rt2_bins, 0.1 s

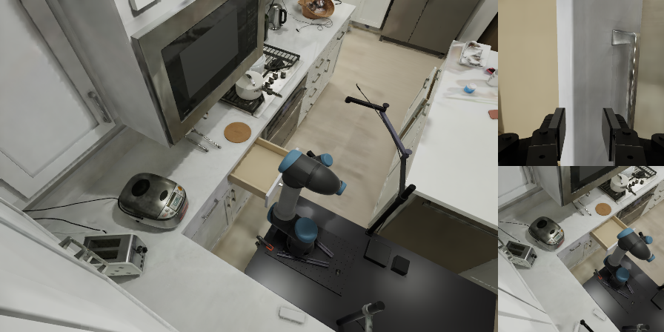R 238 -392 -35, 61 -1 -79, -79 2 -61, 28. Camera -21 605 1434, 29 -49 -82, -86 -50 0

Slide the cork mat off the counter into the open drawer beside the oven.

0 147 125 138 128 129 126 186
